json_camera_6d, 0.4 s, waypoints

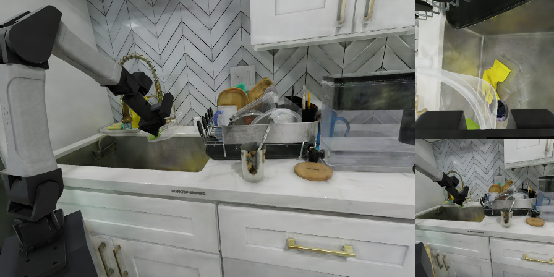R -206 -23 795, 43 55 72, -5 81 -59, 12. Camera 543, -8 -95 -32
{"arm": {"position": [-0.206, -0.023, 0.795], "rotation": [0.902, -0.215, -0.375, -0.053, 0.806, -0.590], "gripper": 0.012}}

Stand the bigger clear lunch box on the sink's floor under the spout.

{"arm": {"position": [-0.281, 0.100, 0.896], "rotation": [0.951, -0.070, -0.303, -0.149, 0.752, -0.642], "gripper": 0.000}}
